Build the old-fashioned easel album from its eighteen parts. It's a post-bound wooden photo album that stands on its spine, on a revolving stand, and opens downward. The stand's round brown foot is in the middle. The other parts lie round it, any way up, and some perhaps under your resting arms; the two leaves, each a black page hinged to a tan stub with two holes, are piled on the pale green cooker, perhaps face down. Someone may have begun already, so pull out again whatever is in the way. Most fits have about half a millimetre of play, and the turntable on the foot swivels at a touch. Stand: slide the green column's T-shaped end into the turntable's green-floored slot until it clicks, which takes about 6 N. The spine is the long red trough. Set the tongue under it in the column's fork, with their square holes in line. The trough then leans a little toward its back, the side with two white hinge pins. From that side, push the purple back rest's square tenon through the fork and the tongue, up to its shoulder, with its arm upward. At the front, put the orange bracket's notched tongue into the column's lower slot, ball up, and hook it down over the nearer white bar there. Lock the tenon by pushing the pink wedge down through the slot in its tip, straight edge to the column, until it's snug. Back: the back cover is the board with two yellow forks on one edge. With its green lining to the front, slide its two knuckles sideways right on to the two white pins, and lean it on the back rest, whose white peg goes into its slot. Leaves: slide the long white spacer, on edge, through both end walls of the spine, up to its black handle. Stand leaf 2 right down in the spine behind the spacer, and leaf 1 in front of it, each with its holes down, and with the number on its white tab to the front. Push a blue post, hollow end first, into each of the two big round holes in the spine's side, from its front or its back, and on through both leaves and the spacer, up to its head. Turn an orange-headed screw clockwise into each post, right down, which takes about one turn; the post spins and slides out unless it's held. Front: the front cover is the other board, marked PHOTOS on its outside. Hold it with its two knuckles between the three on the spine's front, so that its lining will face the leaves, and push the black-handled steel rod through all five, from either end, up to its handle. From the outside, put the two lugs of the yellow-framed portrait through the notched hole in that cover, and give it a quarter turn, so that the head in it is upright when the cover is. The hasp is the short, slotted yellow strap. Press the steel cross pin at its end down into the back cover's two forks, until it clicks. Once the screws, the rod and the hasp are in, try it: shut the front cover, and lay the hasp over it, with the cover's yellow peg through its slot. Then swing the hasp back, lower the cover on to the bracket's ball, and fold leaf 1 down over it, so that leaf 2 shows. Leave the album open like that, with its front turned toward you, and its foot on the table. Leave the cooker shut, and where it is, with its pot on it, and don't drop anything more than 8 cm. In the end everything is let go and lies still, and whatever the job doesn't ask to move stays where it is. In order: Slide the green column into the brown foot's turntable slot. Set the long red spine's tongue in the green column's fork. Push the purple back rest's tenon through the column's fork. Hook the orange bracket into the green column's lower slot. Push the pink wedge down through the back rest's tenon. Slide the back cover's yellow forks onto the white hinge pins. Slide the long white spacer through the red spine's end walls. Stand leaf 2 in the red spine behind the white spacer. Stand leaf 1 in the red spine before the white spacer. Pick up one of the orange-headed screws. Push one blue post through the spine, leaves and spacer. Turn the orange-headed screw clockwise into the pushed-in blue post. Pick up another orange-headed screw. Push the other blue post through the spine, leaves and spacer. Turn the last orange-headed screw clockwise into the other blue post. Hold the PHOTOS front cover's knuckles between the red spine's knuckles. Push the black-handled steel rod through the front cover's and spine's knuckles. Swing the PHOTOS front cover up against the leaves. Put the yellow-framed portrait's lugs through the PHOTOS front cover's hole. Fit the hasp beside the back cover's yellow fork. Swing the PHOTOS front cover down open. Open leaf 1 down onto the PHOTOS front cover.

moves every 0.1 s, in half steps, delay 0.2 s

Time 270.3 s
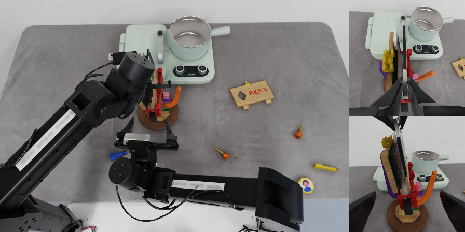C565 R482666324504516599600501496090 L480645344513567573599483497005

hold
hold
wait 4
L500508500
L502516499498500501500
L503514500
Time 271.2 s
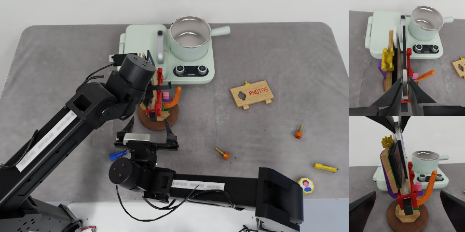C565 R482666324504516599600501496090 L480646344513567573599483497005

L504514499
L504516499
L504516499
L502516499
L503516498
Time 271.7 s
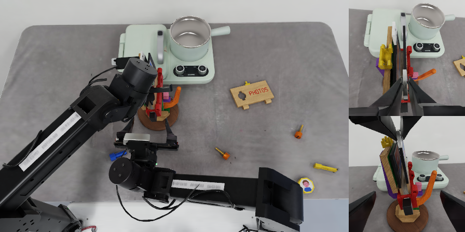C565 R482666324504516599600501496090 L481649344513568573599484498005

L503514498
L502508499
L500506500
L502506499
L502506499
